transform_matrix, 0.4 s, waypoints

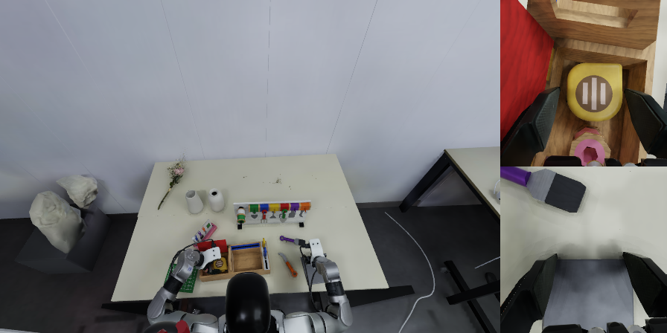R 292 -282 12, 55 4 -84, 8 -100 0, 63. L 260 138 64, 11 -59 -80, -98 -20 1, 64. Camera -54 -19 1076, 65 0 -76, -4 -100 -3
right matrix: 0.834 0.083 0.546 0.292 0.071 -0.997 0.043 -0.282 0.548 0.003 -0.837 0.012; gripper: 0.063
left matrix: 0.169 -0.979 0.112 0.260 -0.784 -0.202 -0.587 0.138 0.597 0.012 -0.802 0.064; gripper: 0.064

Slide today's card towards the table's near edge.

right matrix: 0.857 0.081 0.509 0.257 0.066 -0.997 0.047 -0.283 0.512 -0.007 -0.859 0.006; gripper: 0.064
left matrix: 0.178 -0.978 0.112 0.260 -0.786 -0.210 -0.581 0.141 0.592 0.016 -0.806 0.100; gripper: 0.063
